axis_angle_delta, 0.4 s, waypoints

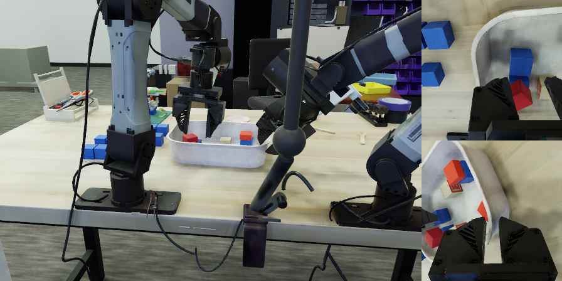R 193 -28 58, 62 32 -72, -40 -66 -64, 16. L 265 150 67, -1 9 -100, -10 -99 -9, 48. Camera -547 22 349, 93 10 -36, 11 -99 0

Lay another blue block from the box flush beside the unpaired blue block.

right position: 0.0 0.0 0.0; rotation: 0.21 0.60 0.77 0.1; gripper: 1.6
left position: 0.4 0.5 -3.3; rotation: 0.59 -0.72 -0.35 1.4; gripper: 4.7
